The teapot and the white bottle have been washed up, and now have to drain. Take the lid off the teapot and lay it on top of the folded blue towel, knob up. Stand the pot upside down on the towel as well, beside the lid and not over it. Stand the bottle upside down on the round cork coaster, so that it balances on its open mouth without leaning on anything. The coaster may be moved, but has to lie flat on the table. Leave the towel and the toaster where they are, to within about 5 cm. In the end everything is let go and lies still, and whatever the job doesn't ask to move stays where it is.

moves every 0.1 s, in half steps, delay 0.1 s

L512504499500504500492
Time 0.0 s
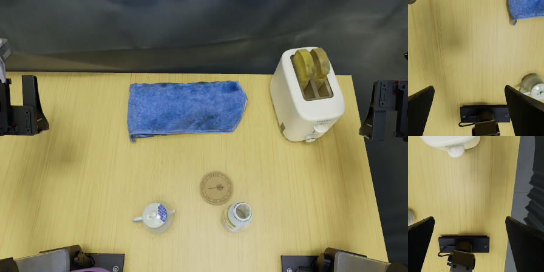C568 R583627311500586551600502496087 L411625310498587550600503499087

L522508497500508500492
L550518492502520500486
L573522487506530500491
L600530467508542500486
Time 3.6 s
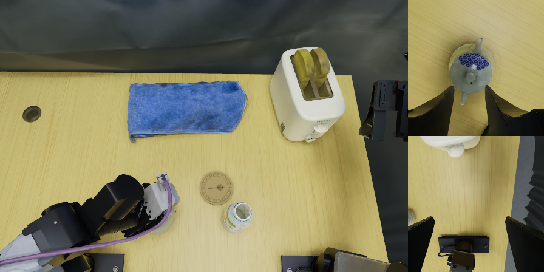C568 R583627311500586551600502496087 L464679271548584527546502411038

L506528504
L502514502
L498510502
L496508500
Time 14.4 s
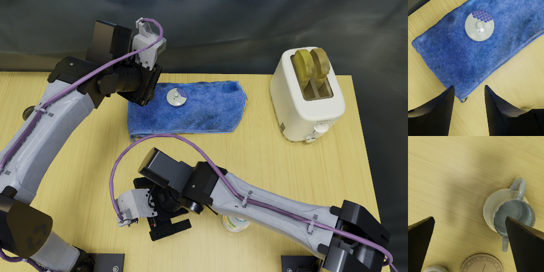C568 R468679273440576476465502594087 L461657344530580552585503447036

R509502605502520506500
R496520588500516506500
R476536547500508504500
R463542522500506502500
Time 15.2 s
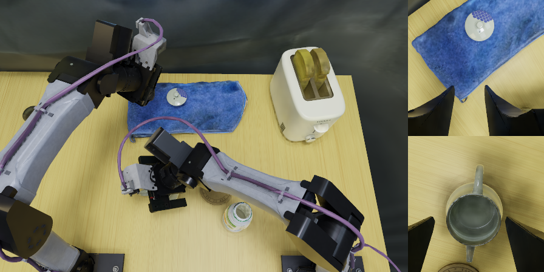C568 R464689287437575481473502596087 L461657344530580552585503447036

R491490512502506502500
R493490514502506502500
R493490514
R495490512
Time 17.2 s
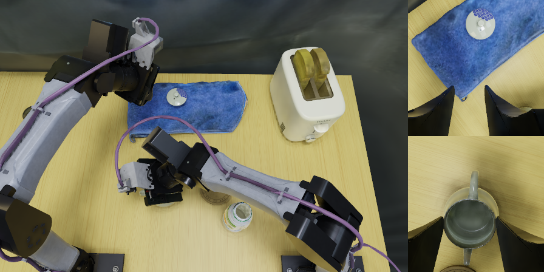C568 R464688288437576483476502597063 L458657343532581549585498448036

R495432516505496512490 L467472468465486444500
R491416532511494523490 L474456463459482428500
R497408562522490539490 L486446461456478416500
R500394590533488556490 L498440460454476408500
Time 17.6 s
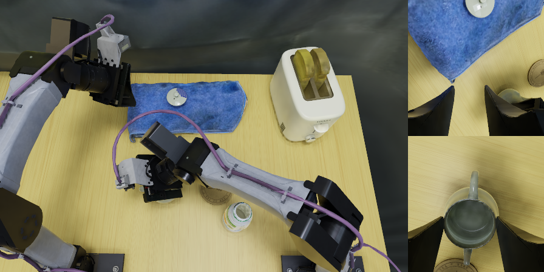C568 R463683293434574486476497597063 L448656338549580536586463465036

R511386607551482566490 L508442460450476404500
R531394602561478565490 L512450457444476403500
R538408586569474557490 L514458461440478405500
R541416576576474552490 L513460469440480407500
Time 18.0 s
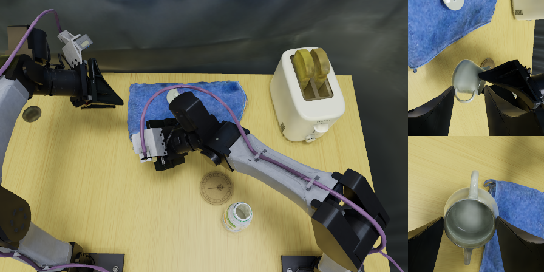C568 R463668318411546506483455588063 L445648334575559530564424492036

R533418560582474546490 L515466479448484418500
R528416549586476542490 L515472487453486428500
R511428531586478538490 L518480491460492446500
R497452518583482534490 L518482491466496458500
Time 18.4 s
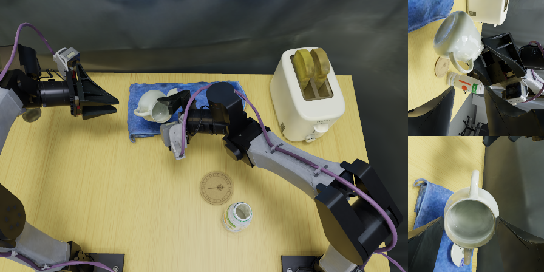C568 R466653334402511515499415552063 L445645332589537528534407514036

R484500501565486523490 L516484497477500473500
R478534493547490516490 L514490497483500481500
R480538489532492509490 L510494498489502487500
R485526485522494505490 L510496496490502492500
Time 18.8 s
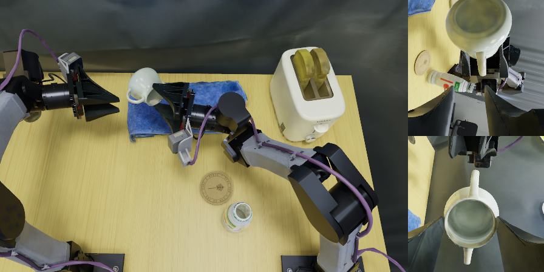C568 R463652337401490512512403521063 L446644333591531527526406520036

R489510481514494503490 L508496496492502494500
R491498480510494500490 L508496496494502494500
R491496480506494500490 L508496496494504494500
R491498480504494500490 L506498496496502496500
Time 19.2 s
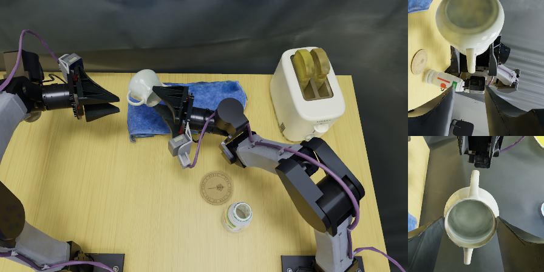C568 R463653338401489512513402518063 L446643332592530527524406522036

R491498480504494500490
R491498480504494498490
R495500484504496498490
R499500488
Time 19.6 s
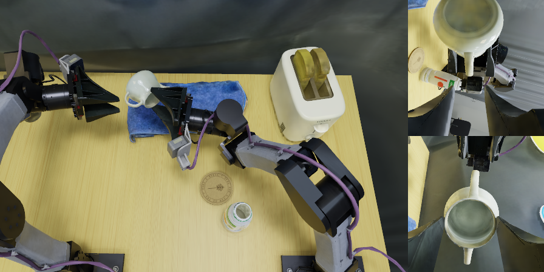C568 R461653336401489509513402516063 L446643332592529526523405523036

R502502494
R502498496 L502504500
R502494498
R502494498
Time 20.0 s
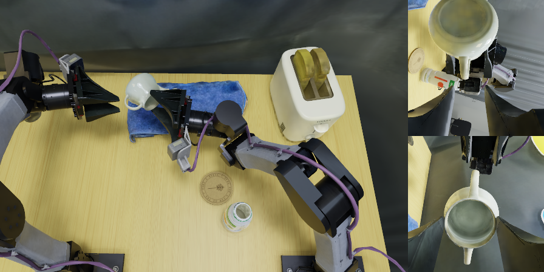C568 R461654335401489509512402516063 L446643332592529527523405522036

R500492498
R500492500
R500490500
R500490500
R500490500
R500492500
R500492500
R500492498
R500492500
R500492500
R502492500
R500492500
R500492500
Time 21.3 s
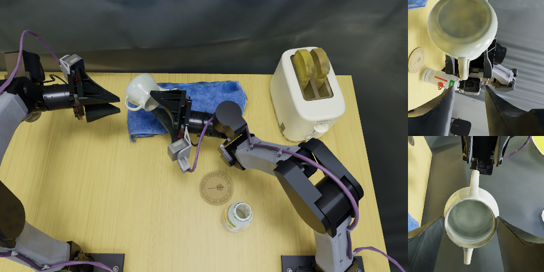C568 R461654335401490509512402516063 L446643332592529526523405523036

R500494500
hold
hold
hold
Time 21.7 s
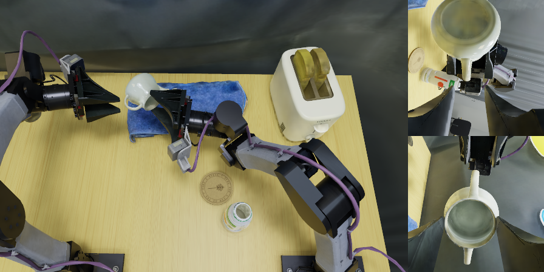C568 R462654335401489509512402516063 L446643332592529526523405523036

hold
L506504502
L514510505502502498500
L528514505
L538516506498502496500
L534510502492500496500
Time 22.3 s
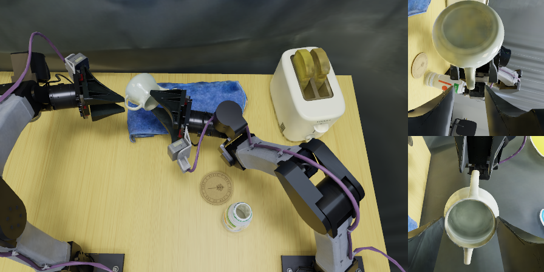C568 R462654335401489509512402516063 L450646334593527526523404516036

L526500499488498495500
L512492499492496498500
L504488498494496500500
L500486498
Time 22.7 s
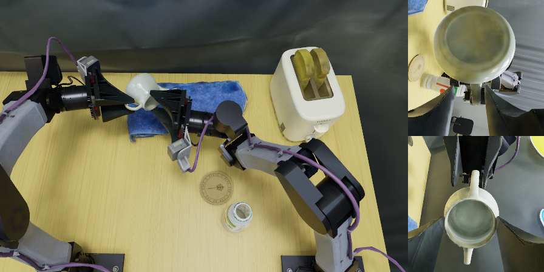C568 R462654335401489509512402516063 L454648334593526525521405521036

L500484498
L500484498
L500486498
L500486498
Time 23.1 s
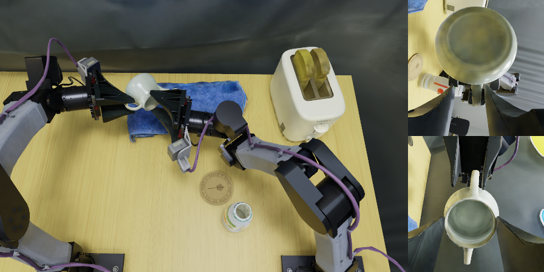C568 R461654335401489509512402516063 L454648334593527525521405523036

L500484498
L500486498506500502464
L500490498504500500464
L500494500504500500484
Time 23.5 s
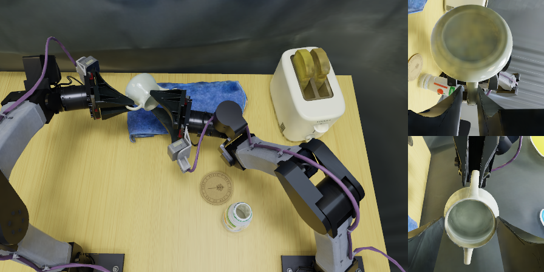C568 R461654335401490508511402516063 L454647334593527526522405522010

R502498502 L500498502502500500492
R502496502 L500498502502500500492
L500498500502500500492
hold
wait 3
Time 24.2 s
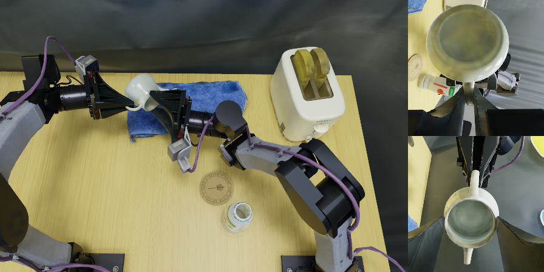C568 R461654335401490508512402516063 L454646334593527526522405521010

hold
R500500502498500500525
R500500502498500500525
R500500502498500500522
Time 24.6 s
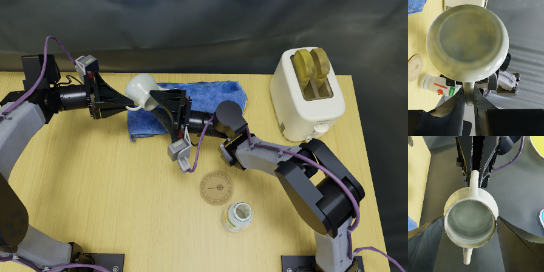C568 R461652335401488508513402514086 L454647334592528527522405521010

R500512502
R500518502
R500518502
R500516502
R502516502
R504516502
R520518499 L500498498
R534520498
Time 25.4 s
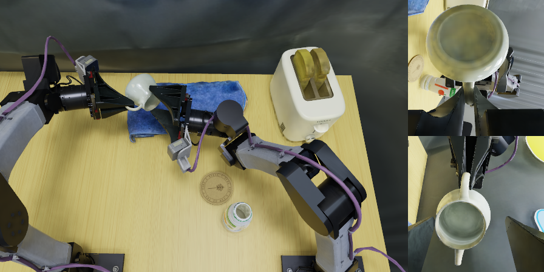C568 R461651335401488508513402514087 L454647334592528527522405521010

R554520490494498498500 L498504504512502505492
R573514487492498496500 L496512508522502511492
R571484473480494493500 L491528520543502522492
R560458459468490491500 L487540529561502533492
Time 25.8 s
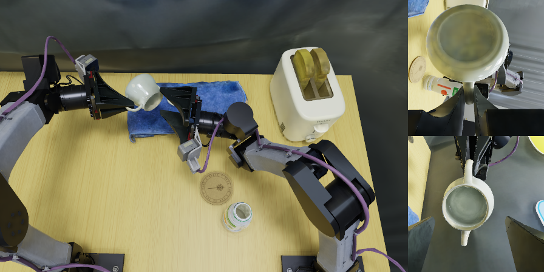C568 R470653334401491510511403519087 L453648334592527527525404512010

R555428428455488488500 L480558541578504546492
R556414408443488487500 L476570547590506554492
R567418389438490489500 L472578553597508563492
R576430381436494489500 L469582555597510569492
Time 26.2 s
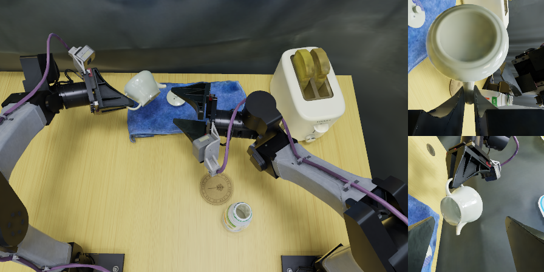C568 R479636320400502507502412547087 L451656339587533537544415471010

R586466376432500489500 L465584554597514573492
R590488374432504489500 L463582556597516575492
R592510376432508489500 L462580552591516574492
R592524380432512489500 L462582548583516572492
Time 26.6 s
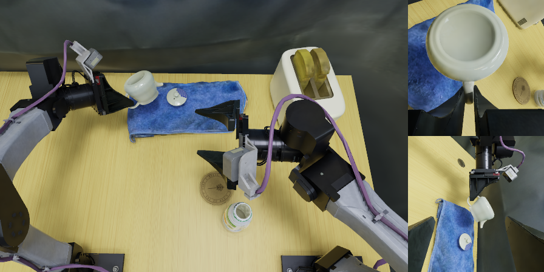C568 R494627297401511506497433574087 L447669345579538548561457434010

R593546388432520489500 L466584538565512561492
R593562394433526487500 L470582535550510552492
R592584406433534487500 L477584523528504535492
R592598418435540485500 L483586517513500525492
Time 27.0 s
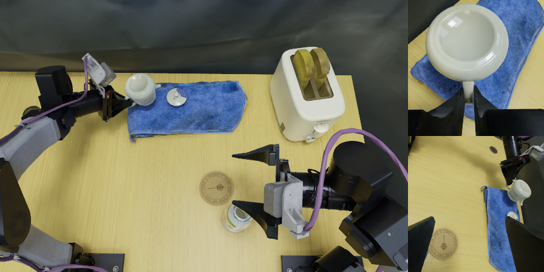C568 R511631276403521511503462592087 L444679350573540555561496421010

R589616434435548485500 L486576509501498516492
R587622444439554487500 L490564508497496512491
R568620467445554487500 L492544510500496508492
R551610482454550490500 L492536508498496506492
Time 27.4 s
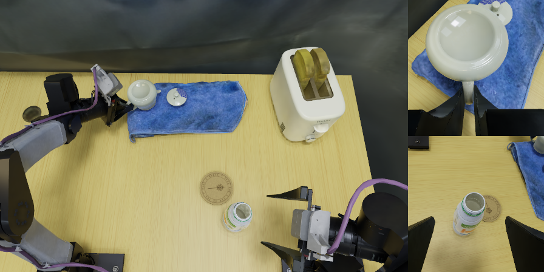C568 R525646263409533527524488596087 L443686350572542555560501420010

R528582499466536492500 L494532506496496506492
R512564505474524493500 L494530506496496506491
R504542508482514493500 L494530506496494506492
R502534506488508495500 L494530506496494506492
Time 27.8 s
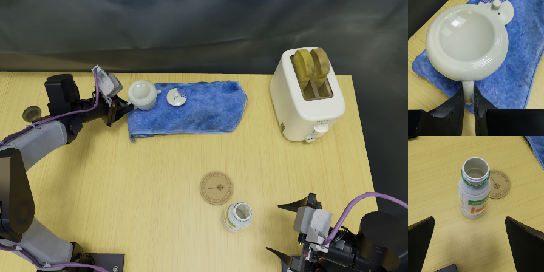C568 R528653263415538536538499592087 L443687350572542555560501420010

R500528506492504496500 L494526504496496504492
R498526504492500496500 L494516502496496504492
R498524504492500496500 L494510502
R498524502494500496500 L494510502
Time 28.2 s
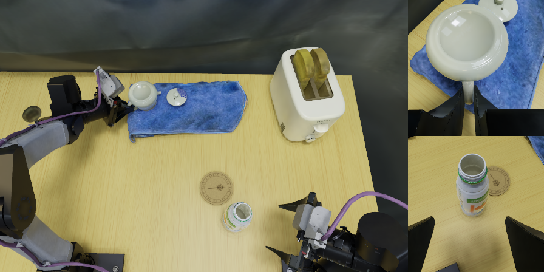C568 R529654264415539537540500592087 L443689351571543555561501421010

R498522502494500498500 L494508502
R498516502 L496508502
R498508502 L496508502
L496508502
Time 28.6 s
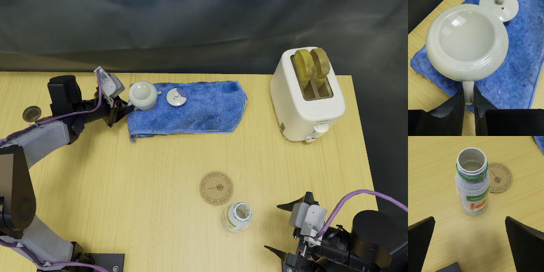C568 R528656264416540536540501592087 L443689351571544556561501421010

L496506500
L498506500
L498506500
L498504500
L498504500
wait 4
R490502504 L498500500500500500526
R482506509500498498500 L498498500500500500526
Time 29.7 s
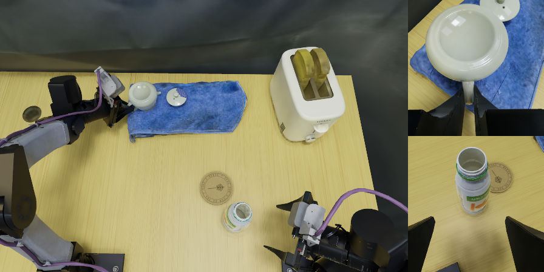C568 R528656265415539536540501592087 L442690351569545556562501422014

R463518520 L498490500502500498520
R448528534 L502470500506504496500
R442538537496508494500 L492454492508506494500
R444546539496512494500 L481438485508506494500
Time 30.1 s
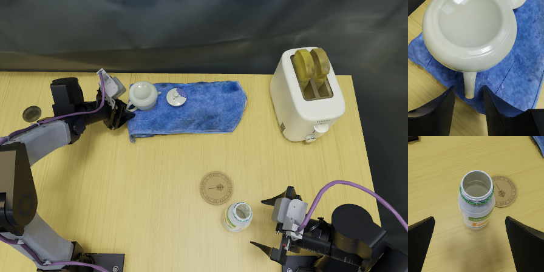C568 R517658268413538531534501594087 L441693349568549555563499423034

R460538532498512494500 L469412479512506495500
R475530525498512494500 L461388478518506493500
R491514516500510498500 L467356486524508493500
R500504510502508498500 L476338493528510491500
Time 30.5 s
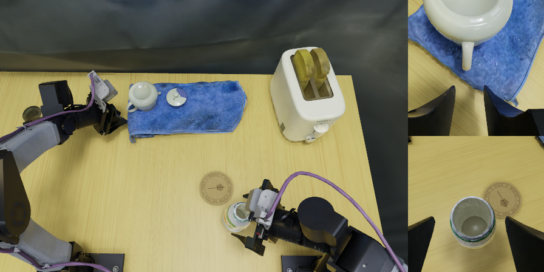C568 R511664271414541532536503593087 L434689342566555552565492425034

R504498506502508498500 L490346506532510491500
R502496506504506500500 L496362510532510491500
R502496506504506500500 L504398506524510491500
R504496506 L506420506522510493500
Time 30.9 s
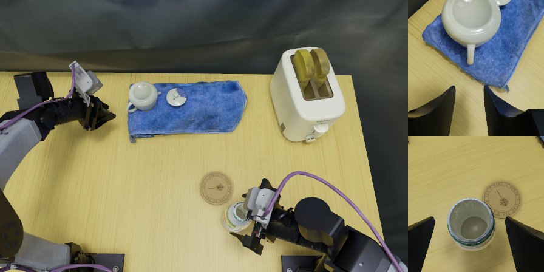C568 R511664272415541533537503593087 L431677342567552553565496424034

R504496504 L508428506522508493500
R502496502 L508430506522508491500
L508430506522508491500
L508430506522508491500
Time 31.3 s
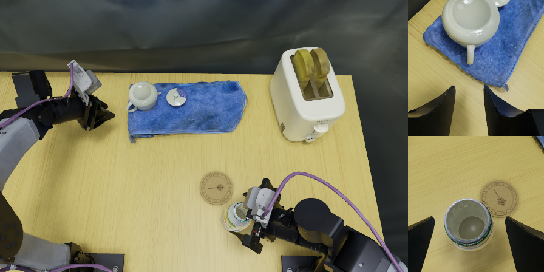C568 R511665272416541535539501592087 L431676342567551553564496423034

R500498500500500500460 L508436506520506493500
R500500500500498500460 L508454506514506495500
R500500500500498500460 L506478502506504496500
R500498500500498500460
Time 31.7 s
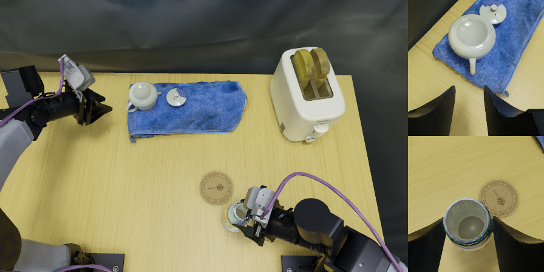C568 R511665272416541535539501592053 L432668343570544556561502421034

R500498500500500500460 L500504498
R500498500500500500460 L498506500
R500498500500500500460 L498506500
L498506500
